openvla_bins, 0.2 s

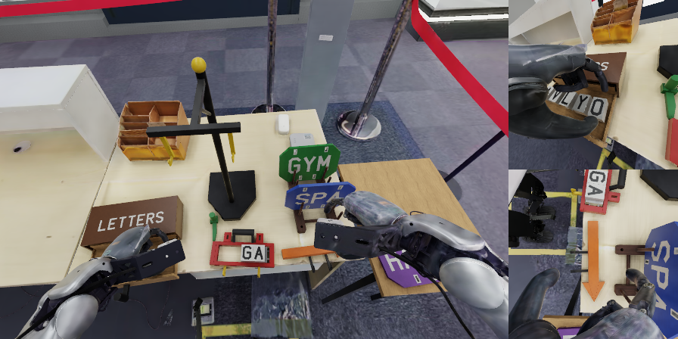R 170 126 478, -29 57 77, -10 -82 56, 77, tips 72 59 133, 64 161 132, 38 110 68, 21 117 74, -1 120 70. L -226 207 567, 40 49 77, 20 78 -60, 46, tips 54 -91 137, 45 -156 139, 17 -115 74, -1 -124 83, -22 -128 77. Camera 638, -3 -58 -82

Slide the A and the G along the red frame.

128 128 128 128 128 128 192 128 128 128 128 128 128 128 128 128 128 128 128 128 128 128 132 126 127 128 130 128 117 128 128 128 128 128 128 128 128 128 128 128 128 128 128 128
